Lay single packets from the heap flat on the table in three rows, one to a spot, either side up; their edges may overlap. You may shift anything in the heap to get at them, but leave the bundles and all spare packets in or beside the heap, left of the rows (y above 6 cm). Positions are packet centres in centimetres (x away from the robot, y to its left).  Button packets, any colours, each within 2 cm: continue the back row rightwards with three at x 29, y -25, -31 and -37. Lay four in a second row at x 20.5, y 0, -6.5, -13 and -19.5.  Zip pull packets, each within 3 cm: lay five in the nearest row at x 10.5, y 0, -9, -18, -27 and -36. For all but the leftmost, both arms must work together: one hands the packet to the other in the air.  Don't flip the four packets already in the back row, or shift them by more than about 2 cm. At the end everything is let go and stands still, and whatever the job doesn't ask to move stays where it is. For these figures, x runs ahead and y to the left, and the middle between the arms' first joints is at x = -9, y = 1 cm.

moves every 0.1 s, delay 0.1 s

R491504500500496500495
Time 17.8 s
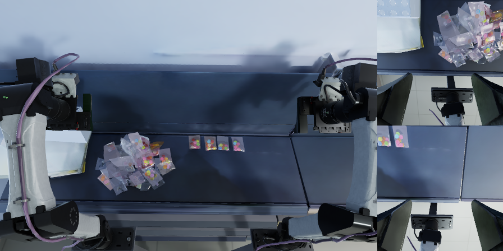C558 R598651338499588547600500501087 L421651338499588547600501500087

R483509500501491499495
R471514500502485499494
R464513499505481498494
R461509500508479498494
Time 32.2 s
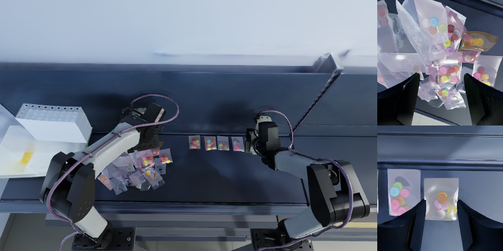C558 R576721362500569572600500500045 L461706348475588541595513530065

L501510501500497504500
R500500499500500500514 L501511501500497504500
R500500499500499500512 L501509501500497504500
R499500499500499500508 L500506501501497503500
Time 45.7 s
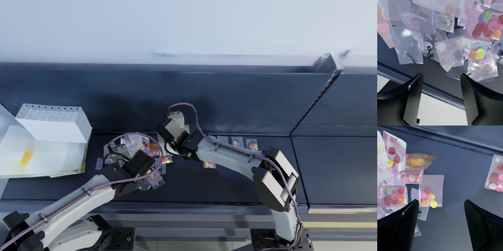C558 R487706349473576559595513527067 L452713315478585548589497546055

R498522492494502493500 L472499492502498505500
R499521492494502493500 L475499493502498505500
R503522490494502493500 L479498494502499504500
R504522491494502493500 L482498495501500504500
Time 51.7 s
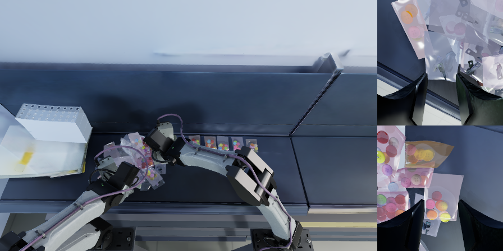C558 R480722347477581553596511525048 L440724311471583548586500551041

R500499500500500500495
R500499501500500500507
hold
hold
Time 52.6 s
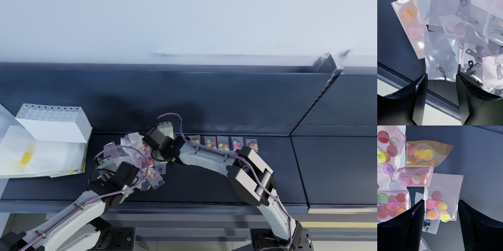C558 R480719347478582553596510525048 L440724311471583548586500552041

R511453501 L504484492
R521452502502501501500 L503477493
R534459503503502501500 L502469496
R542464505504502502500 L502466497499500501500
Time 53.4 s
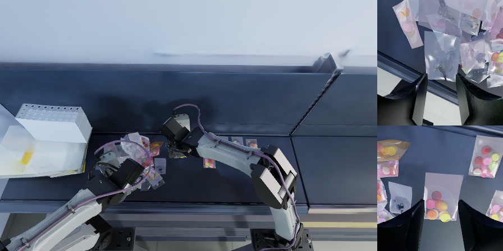C558 R501711348486584552598505518048 L447710312476582552588495548041

R535480512510500505500 L524495494495505502500
R535478513510500505500 L526496495496505502500
R534479514510500505500 L529495498498505500500
R534480513510500505500 L531495500499505500500
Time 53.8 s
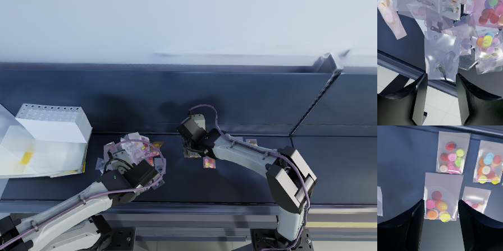C558 R515711350489583555599503514048 L456711310478584550592500540041

R535482512510499505500 L530496501499505500500
R535483511510499505500 L532496502499505499500
R534483511510499504500 L534496503499505498500
R533483512510499504500 L536496503500506498500
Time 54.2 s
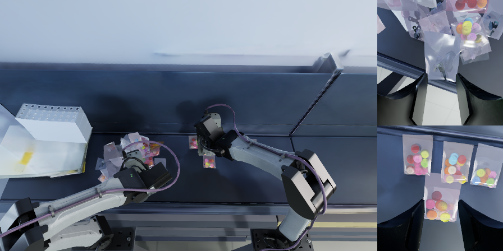C558 R529712352492581558599502511048 L465711309480585549594502534041

R533484512510498504500 L538497503499506498500
R535485511510498504500 L538497503499506497500
R535485511510498503500 L538497503499506497500
R534485511511498503500 L538497502498507497500
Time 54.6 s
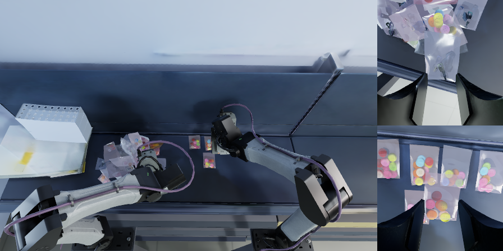C558 R543712354494580560600502507048 L476711311484585551596502527041

R533485511511498503500 L539498501498508497500
R534486511511498503500 L540499500497508498500
R535486512511498502500 L540500498497509498500
R534486512511497502500 L540500498496509498500
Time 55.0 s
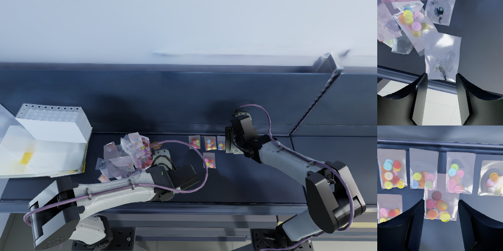C558 R557713355497579562600502503048 L487712312488585552598501521041

R534486512511497501500 L539500498496509498500
R534486512511497501500 L539500498496510499500
R534486512512497501500 L539501497495510500500
R534486512512497501500 L538501496495511500500
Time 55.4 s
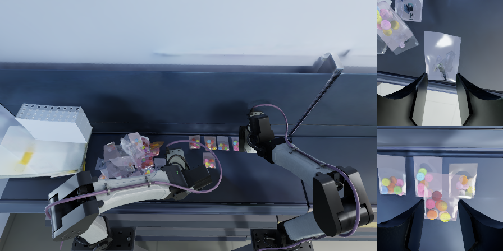C558 R570714357499577563600501499048 L498712312492585551599500514041

R534486512512496500500 L537503496495511500500
R534485513512496500500 L536504496495511500500
R533488512512496499500 L531510495495510500500
R529490510512496499500 L526514495496509500500
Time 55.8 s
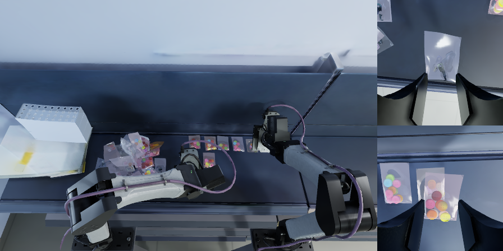C558 R584715359502576565600501495048 L508714312496586550600500507041

R519489509512495499500 L518513495496507500500
R509495509511494499500 L514513495496506500500
R502499510510494499500 L512511496497505500500
R500503509509495499500 L511511496497505500500
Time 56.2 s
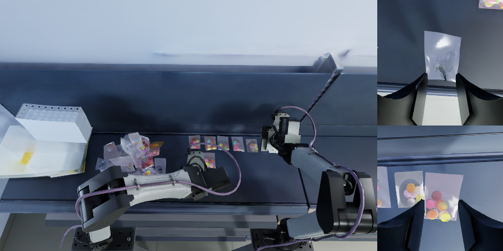C558 R590716360502573568600501496048 L511718312497587550600501504041

R501506508508496499500 L509512496497505500500
R501504506507497499500 L508510495497505500500
R499502507507497499500 L505510494497504501500
R498501508508497499500 L502512494496504502500
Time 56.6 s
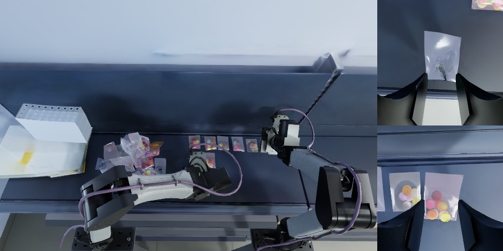C558 R591719360502573568600500496048 L513719313500586551600499503041

R497502507507497499500 L500514493496504502500
R497504505506497499500 L498515493496504502500
R497503505506497499500 L497516493496504503500
R497500505507497499500 L498513493496504503500
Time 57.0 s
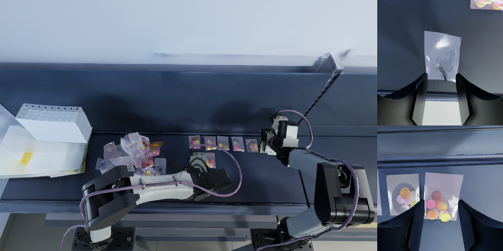C558 R591722361502573569600500496048 L513721313500586550600499502041

R497498505507497499500 L499511493496503502500
R498495505507497499500 L499509493496503502500
R498494505506497499500 L498509493496503503500
R498495503506497499500 L498508493496503503500
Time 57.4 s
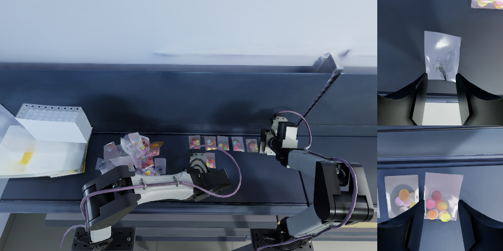C558 R591722361502572569600500496048 L513721313500586551600498502041

R498495503505497499500 L498508493496503503500
R498495503505497500514 L498507494496503502520
R498494504504498500512 L499504495497502502520
R498494504504499500508 L499502497498502501514
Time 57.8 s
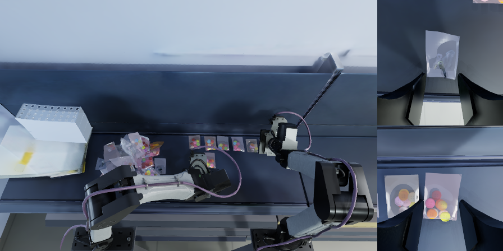C558 R591723361501570571600500498061 L513723312500588548600500500060

R499494503 L499502498
R500495502
R500496501
R500496501
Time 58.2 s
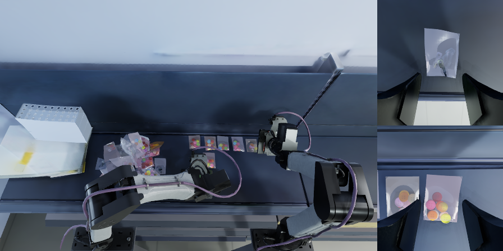C558 R591723362501569572600500499061 L513723311500588547600500499061

R500496501
R500497500
hold
hold
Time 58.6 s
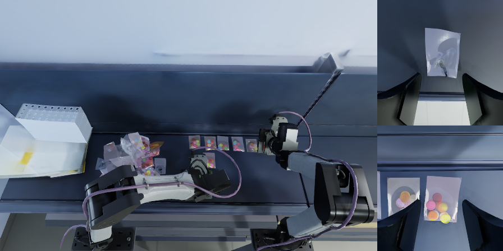C558 R591721362501568573600500499061 L513724311500588547600500499061

hold
hold
R500491499
R500481498
R492470496499499500500 L499492500
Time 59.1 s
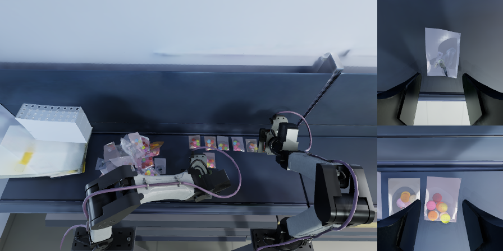C558 R591719362501567574600500499061 L513724311500588547600501499061

R484465496498497500500 L499484500
R472472494497495500500 L496476501500498500495
R463483489496494500500 L493467501500497500495
R460497484495494500500 L488461503500495498494
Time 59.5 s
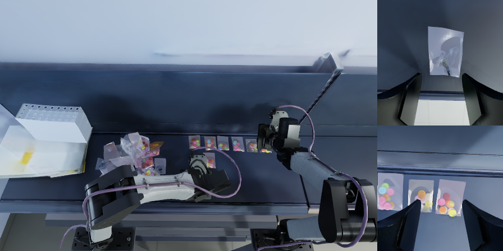C558 R582709361495565576600500507061 L511723310497589546600504499056

R461501483495496499500 L483458504499493497494
R463502484496497499500 L476463504499491496494
R464502484497498499500 L470471506497488497494
R465503483497499499500 L465480505497487498494
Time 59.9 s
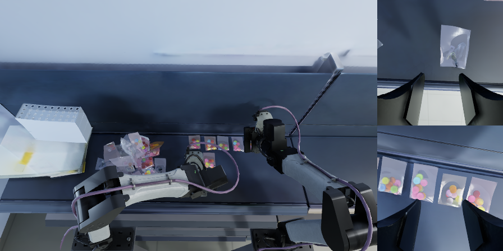C558 R567708358486565574598500518061 L507714312497589546600501504049

R466504483497499499500 L460487502495487499494
R466505483497499499500 L458490499495487499494
R467504484497499498500 L460489500495487498494
R466504485498499498500 L462489500496487497500
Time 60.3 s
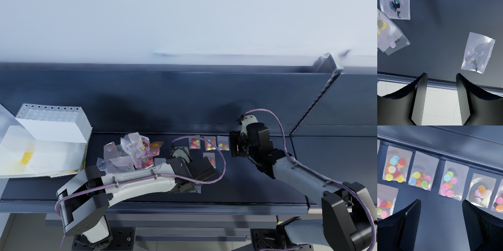C558 R553707353480565573596500527061 L495713313492591541599502515040

R466503487498499498500 L463489500496487497500
R465503489498499498500 L463490499496488497500
R464503491498499498500 L463490499496488497500
R463503492498499498500 L463491499496488497500
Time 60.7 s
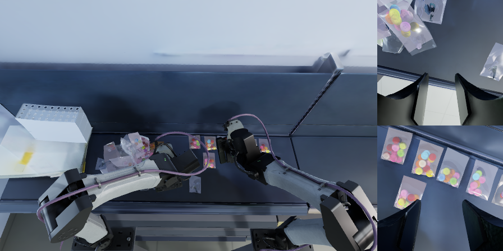C558 R540707348474565572594500535061 L484712314489592537597501526039

R463504492498499497500 L463491499496488498500
R463503492498499497500 L463492498496489498500
R462504492498499497500 L463492497496490498500
R462504492499498497500 L462492496495491498500
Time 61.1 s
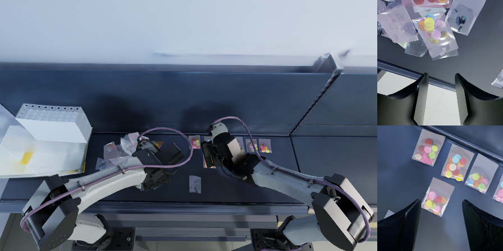C558 R526706344468564570591500542061 L473712315486594532592500539039

R462505492499498497500 L463492496495491498500
R463506491499498496500 L464493496495491498500
R462505492499498497500 L464495495495492498500
R462505491499498496500 L464495494495492497500
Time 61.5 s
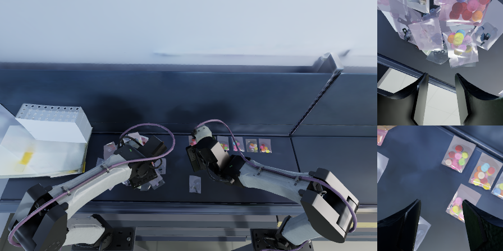C558 R512706340462564567587499550061 L462711316484595527587500549039

R462506491499498496500 L464495494496492497500
R461508491499498496500 L466496494496493497500
R462509491499498496500 L467497495496493497500
R462510491499497496500 L468499495496494497500
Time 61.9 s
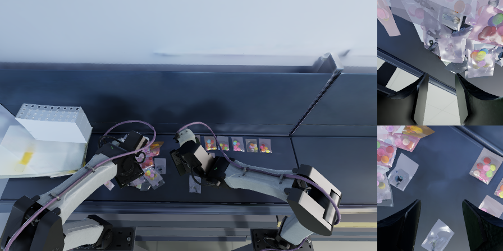C558 R498705337456563564582499557061 L451711317484596522581500559039

R462510490499497496500 L469500495496494497500
R461511490499497496500 L470501495497494496500
R461513489499497495500 L472501497498494496500
R464516490499497495500 L475501499499495496500
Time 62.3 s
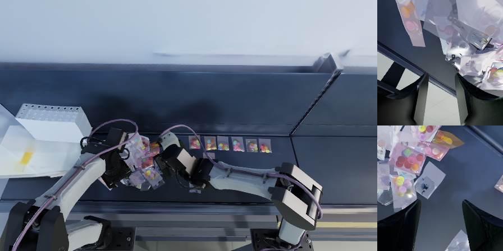C558 R483705333451562561577499563061 L440713316483597514574503567039

R469517491499498495500 L480500502501496496500
R476517493499499494500 L485500503502498496500
R480517495500500494500 L488500503502498497500
R484516496500500495500 L490500503502499497500
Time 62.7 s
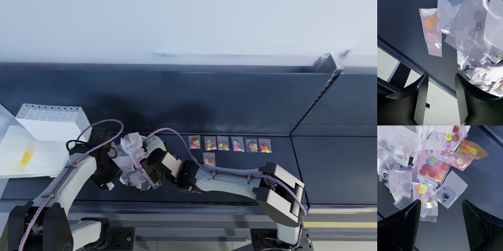C558 R473705330447562558574499567061 L433714315484598512571503571039

R488517497500500495500 L492500504502499497500
R490517498500500494500 L493501503502499498500
R491516499500501495500 L495501503501499498500
R491515498500501495500 L495501503
